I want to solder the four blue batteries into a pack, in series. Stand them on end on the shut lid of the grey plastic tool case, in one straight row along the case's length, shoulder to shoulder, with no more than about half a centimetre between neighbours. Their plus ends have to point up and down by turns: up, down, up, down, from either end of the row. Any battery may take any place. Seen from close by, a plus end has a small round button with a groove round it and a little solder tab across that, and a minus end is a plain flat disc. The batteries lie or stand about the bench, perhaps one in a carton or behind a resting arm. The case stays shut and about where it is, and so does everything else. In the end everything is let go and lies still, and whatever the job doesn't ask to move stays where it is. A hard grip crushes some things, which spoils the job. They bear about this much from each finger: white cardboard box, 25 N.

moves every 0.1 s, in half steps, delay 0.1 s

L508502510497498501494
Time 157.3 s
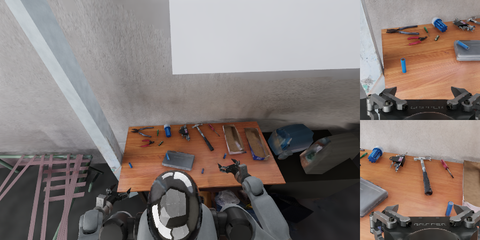C549 R573773388473556578594499533103e619730243 L408777344517558579598499479102e417727197

L516504519496498500493
L544502543491496499488e444528538
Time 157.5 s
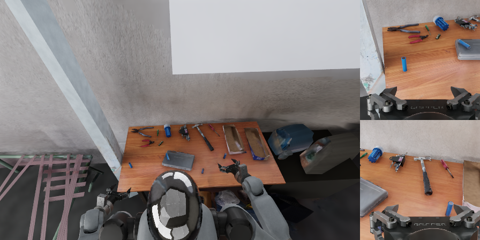C549 R573773388473556578594499533103e619730243 L409778345516560579598499481099e416728198

L557508561484492500491e351484568
L582506576478492498488
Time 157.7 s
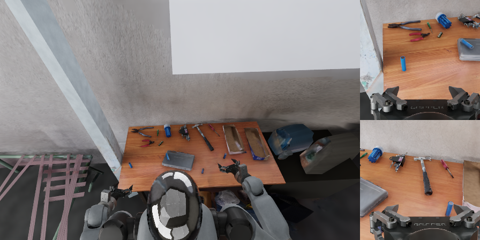C549 R573773388473556578594499533103e619730243 L412778350514563577599498484093e407729203

L589520580468488499492e242450734
L598528586458484500488e282482817
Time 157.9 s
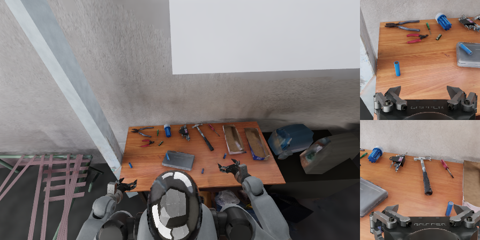C549 R573773388473556578594499533103e619730243 L418778357513566574599495488086e389726215

L598534588449480504492e364542856
L587542588438476509488e446574872
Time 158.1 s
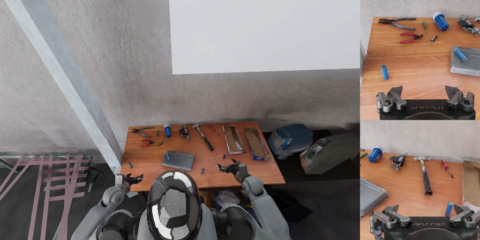C549 R573773388473556578594499533103e619730243 L428778366514570570599488492080e375728234

L580542591433476513492e521588872
L584536601430478516488e530508889
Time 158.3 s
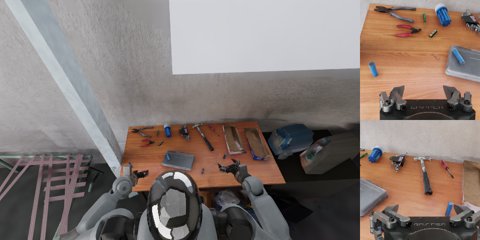C549 R573773388473556578594499533103e619730243 L435781372511578562599485501073e371735256

L596524611431480514491e530410899
L594518618431480517488e550350882
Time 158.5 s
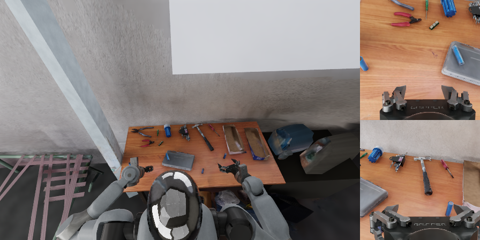C549 R573773388473556578594499533103e619730243 L444784379511586551598482508067e373739279

L581516625431476521492e582326848
L568512638435472521488e618328805
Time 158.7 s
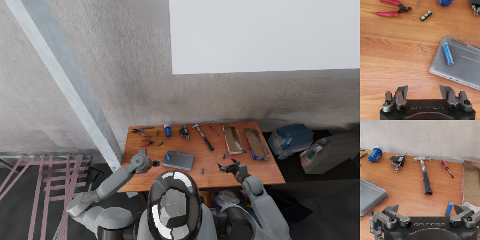C549 R573773388473556578594499533103e619730243 L455787385512592536598483513060e377733304

L557508648444468522491e647344750
L542508638462472516488e647394670
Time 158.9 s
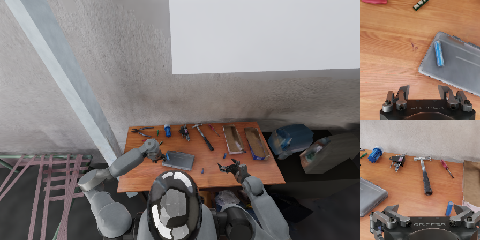C549 R573773388473556578594499533103e619730243 L465789394507598517597490521054e387722328

L536518609473476509492e632450602
L515528563485486505495
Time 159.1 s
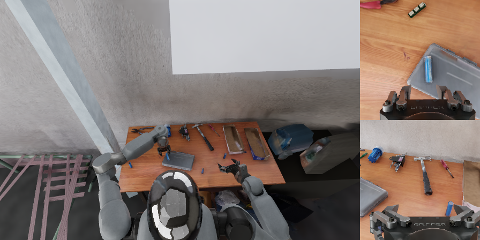C549 R573773388473556578594499533103e619730243 L471789407502600505596497529047e401712343

L499530528493492503500
L495520509
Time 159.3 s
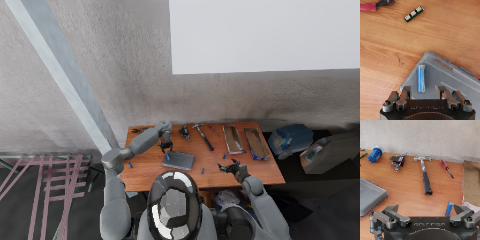C549 R573773388473556578594499533103e619730243 L473792412500600501594499533045e409711348

L502508501
hold
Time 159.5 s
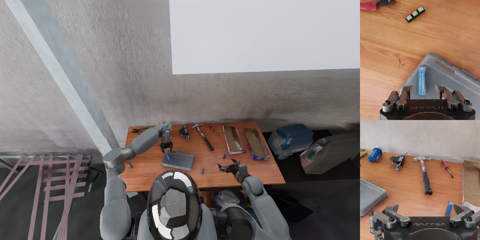C549 R573773388473556578594499533103e619730243 L473793413500600500594500534045e410712348

hold
L497506505
L494512510
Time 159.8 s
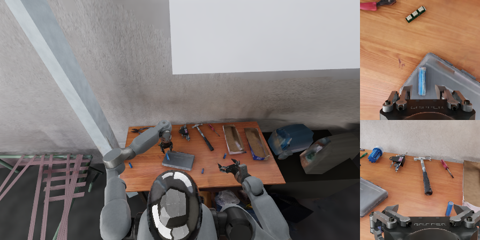C549 R573773388473556578594499533103e619730243 L472794413500600500594500534045e410712348

L491530511500502500500
L491544511
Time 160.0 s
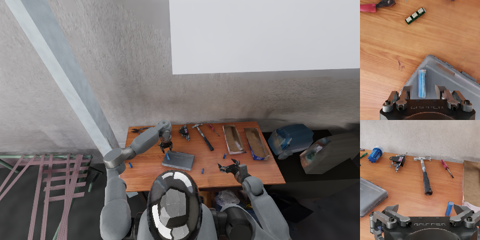C549 R573773388473556578594499533103e619730243 L472795414500600501594500533045e410712348

L493554503500502500494
L497554501500502500494
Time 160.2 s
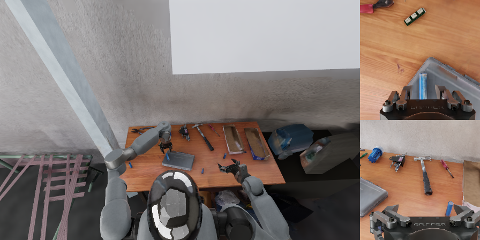C549 R573773388473556578594499533103e619730243 L471800415500600501595500533044e411714348

L499540497497500501490
L498526499499500502493
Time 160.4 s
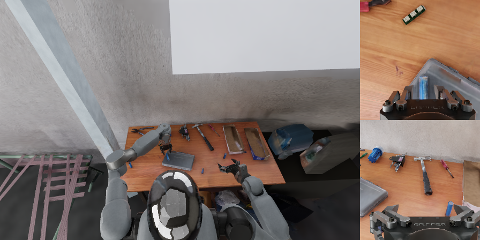C549 R573773388473556578594499533103e619730243 L471805415500600501595500532039e412716348

L499510502500500500463
L499506497500500500466e496490502
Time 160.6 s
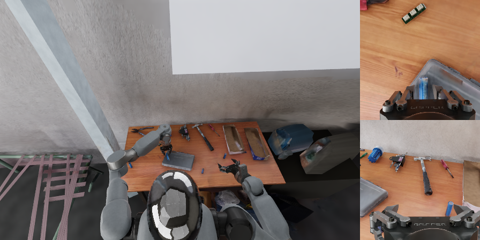C549 R573773388473556578594499533103e619730243 L471807415500600501595500532029e413716348

L500500500500500500477e496488502
L498500499500500500484
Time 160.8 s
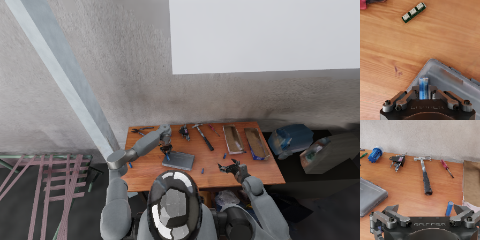C549 R573773388473556578594499533103e619730243 L471807415500600501595500532017e413716348

L498500499500500500484
L498500499500500500484
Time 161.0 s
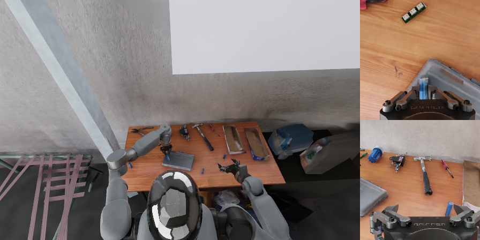C549 R573773388473556578594499533103e620729243 L471807415500600501595500532017e413715348

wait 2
R506506506498498499487 L500488500
R512510515497496498487 L502476501503500499490
R528524531491490495478e557442561 L513466501524508498490
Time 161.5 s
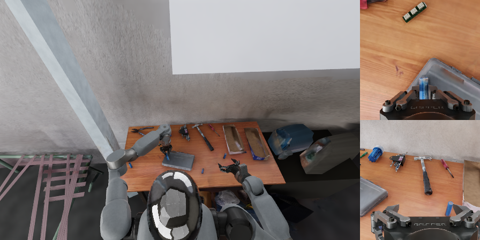C549 R574774389473556578594499534097e621728245 L471806415500600501595500532017e411715348

R539536540485486493484e575416588 L524462498543518496490
R558548552478480486478 L546466482554528493490
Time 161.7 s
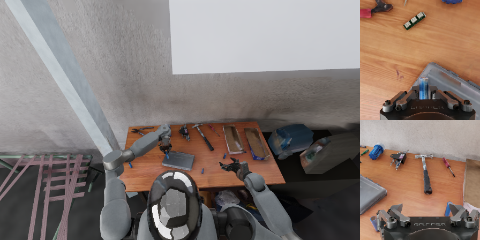C549 R576776392470559575593499538085e626723251 L471802417500599513595496530017e406714346

R561550558474474484485 L557470476562532494490
R570548566475474483478e543402648 L559474468565534493490
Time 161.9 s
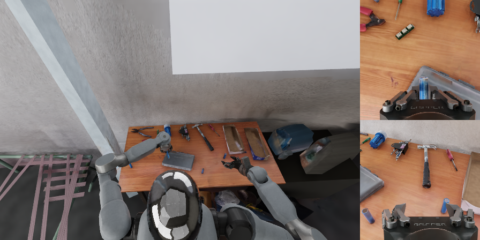C549 R580781397466567566589500546073e633714263 L474799417503594534598490520017e398715341

R574550564475474483485e506494621 L559476466566534491490
R567552560476478485478e484556596 L553480467566532491490
